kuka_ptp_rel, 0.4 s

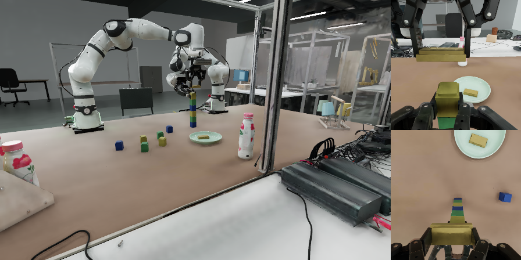R joints -84 -38 129 -78 33 100 44, 322 87 280, -6 2 -100, 1 -100 -2, 63. L joints 21 -50 -100 -142 53 149 -134, 298 80 210, 96 -1 -28, 0 -100 0, 32. Camera 1441 -610 386, -81 51 -29, 53 85 0

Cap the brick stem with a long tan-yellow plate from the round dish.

R: PTP_REL {A1 0.95, A2 -0.08, A3 0.08, A4 -1.61, A5 0.29, A6 1.52, A7 0.12}
R: GRIP(23.0)
L: GRIP(0.3)
